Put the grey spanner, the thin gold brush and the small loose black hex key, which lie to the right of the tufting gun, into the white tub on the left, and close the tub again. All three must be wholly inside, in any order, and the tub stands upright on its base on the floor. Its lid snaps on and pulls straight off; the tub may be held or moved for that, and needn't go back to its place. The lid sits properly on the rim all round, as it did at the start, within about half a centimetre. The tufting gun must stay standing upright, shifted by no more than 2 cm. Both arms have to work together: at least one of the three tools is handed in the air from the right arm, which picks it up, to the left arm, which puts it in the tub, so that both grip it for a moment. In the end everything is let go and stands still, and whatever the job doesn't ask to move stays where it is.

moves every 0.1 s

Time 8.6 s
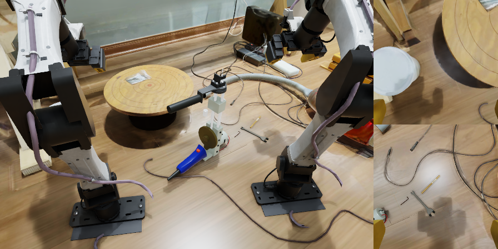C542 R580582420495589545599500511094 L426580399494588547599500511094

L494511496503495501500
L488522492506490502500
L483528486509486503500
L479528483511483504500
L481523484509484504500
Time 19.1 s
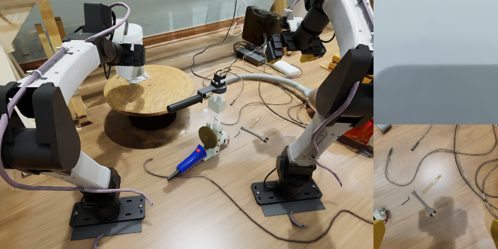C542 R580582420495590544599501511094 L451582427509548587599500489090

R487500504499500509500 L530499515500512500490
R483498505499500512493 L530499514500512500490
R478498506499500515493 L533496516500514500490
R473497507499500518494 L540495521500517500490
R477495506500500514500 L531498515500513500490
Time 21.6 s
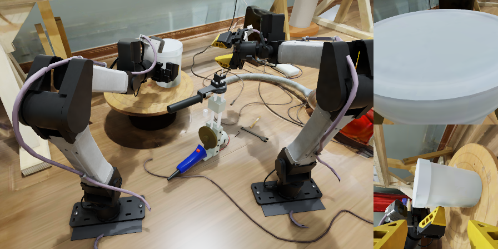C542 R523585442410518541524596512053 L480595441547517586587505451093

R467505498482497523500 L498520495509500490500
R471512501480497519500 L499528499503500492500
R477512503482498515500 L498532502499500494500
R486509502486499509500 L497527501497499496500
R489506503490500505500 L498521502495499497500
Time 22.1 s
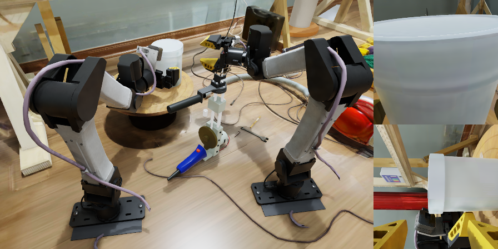C542 R512587442406502535502600500053 L481598442549501587587504451093

R489503504494501502500 L499517504495499498500
R488502504497501501500 L499515505495499499500
R489499505 L500512505496499499500
R490496505 L500507505497499499500
R490493506 L501505508497499499500
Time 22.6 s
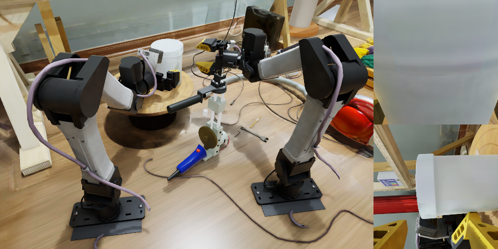C542 R509591442407504535502600494053 L481601443549503587587503451093

R489491506 L501503510
R491489506503501501500 L501503510
R493489505503501501500 L500505507498498499500
R496488504503501501500 L500505505497498499500
R496489504503500501500 L500505504497498499500
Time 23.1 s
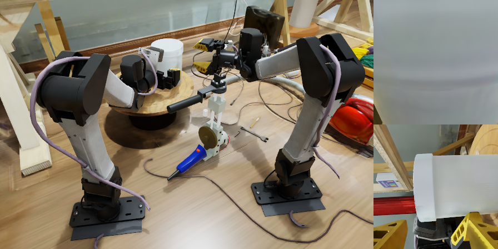C542 R507591443407504536502600493053 L481601445549503587587503451093

R497489503503500501500 L500504503498498499500
R497490503503500501500 L500504503498499499493
R497492502 L500505503498499499493
R498495501 L500504503498499499493
R499498501 L500504502
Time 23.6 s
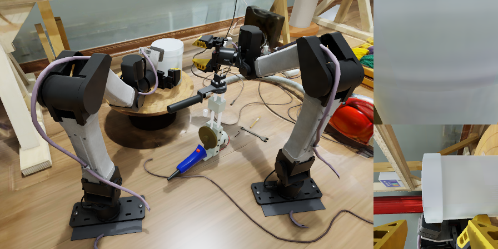C542 R506588444407503536501600496053 L482601445549503587587502451093

L499504501
L499504500
L499504500
L499504500
L499504500
L499504500
L499504500
L499504500
L499504500
L499504500
L499503500
L499503500
L499503500
L499503500
R491498500 L499503500
R484496499 L499503500
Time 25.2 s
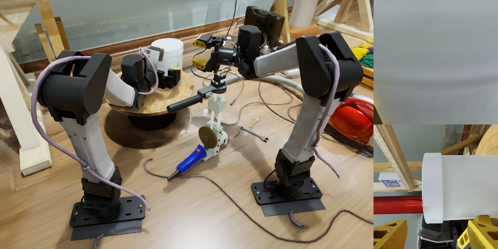C542 R504588444407502536501600496053 L482601445549503587587501451093

R481496499 L500503500
R489498501 L500503500
R492501504 L499503500
R493503505 L499503500
R491503503 L500503500
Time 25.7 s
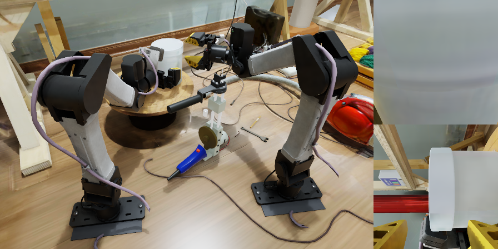C542 R499586444406501535501600498053 L482601445549503587587501451093

R492503503 L500503500
R493503503 L500503500
R494503503 L500503500
R493504504 L500503500
R495504503 L500502500
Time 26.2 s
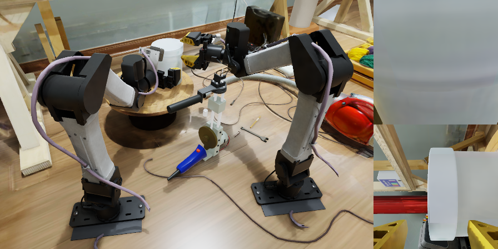C542 R496586445407501535501600498053 L482601445549503587587501451093

R497504502 L500502500
R499504501 L500502500
R499503501498500500493 L500502499
R499503501498500500493 L500502499
R499503500498500500486 L500502499
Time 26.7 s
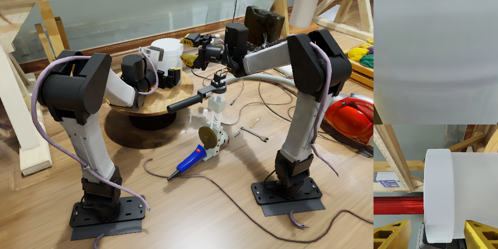C542 R495587446407502536501600497043 L481601445548503588588501452093

R500501500498500500486 L500502499
R500501500498500500486 L500502499
R500500500499500500486 L501502499
R500500500500500500486 L501502499
R500499500500500500486 L501502499
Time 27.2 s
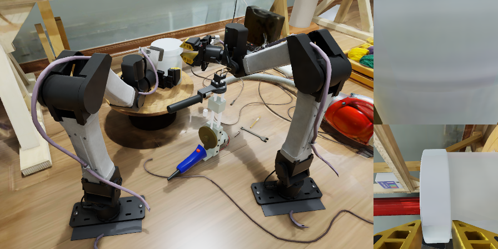C542 R495587446407503536501600496024 L481601446548503588588501452093

R500499500500500500493 L500502499
R500499500500500500493 L500502499
R500499500500500500493 L501502499
L501502499
L500502499
hold
L500502499
hold
L500502499
L500502499
L500502499
L500502499
L500502499
L500502499
L500502499
R499492500500500498490 L500508499498500501490
